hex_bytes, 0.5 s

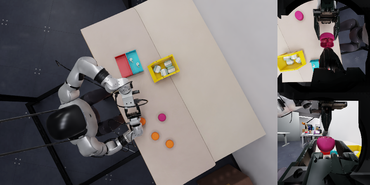R -44 924 18, -24 -26 93, 97 -3 25, 49. L -52 885 51, 10 96 -28, -97 3 -24, 0. Camera 1077, 0 100 8, 100 0 0

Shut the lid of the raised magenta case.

8008008007FB8057FCEE06D58108C67FD9BE7F6FFF
